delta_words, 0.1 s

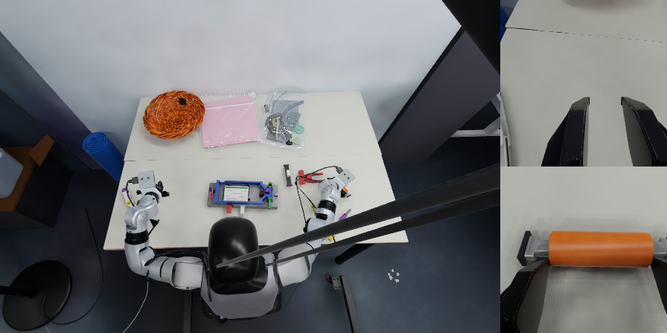R 360 1019 467, 52 78 36, 57 0 -82, 65. L -360 874 422, -15 58 80, 98 0 19, 20. Camera 1046, -1 87 49, 100 2 0

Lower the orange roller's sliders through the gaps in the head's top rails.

R left 3 up 22 away 3 ccw 1 close 14 L left 15 down 16 near 10 ccw 3 open 5
